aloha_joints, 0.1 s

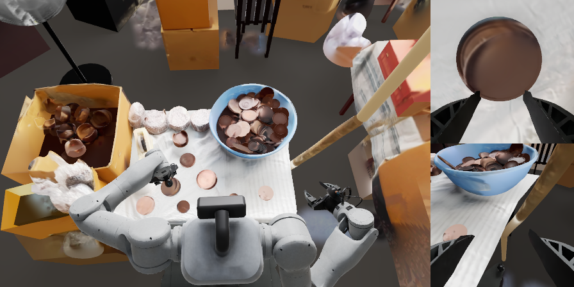R joints -125 -78 153 -120 -1 27 82, 249 -408 163, 74 31 -60, 38 -92 0, 82. L joints 46 -29 -18 -103 35 -15 -71, 359 258 12, 6 4 -100, -50 86 0, 61. Camera -97 7 1264, 46 0 -89, -3 -100 -2
[0.796, -0.513, -0.314, -1.796, 0.615, -0.263, -1.242, 0.74, -2.182, -1.365, 2.667, -2.094, -0.013, 0.473, 1.423, 1.00]

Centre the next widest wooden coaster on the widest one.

[0.799, -0.510, -0.312, -1.807, 0.617, -0.255, -1.243, 0.73, -2.182, -1.365, 2.667, -2.094, -0.013, 0.473, 1.423, 1.00]
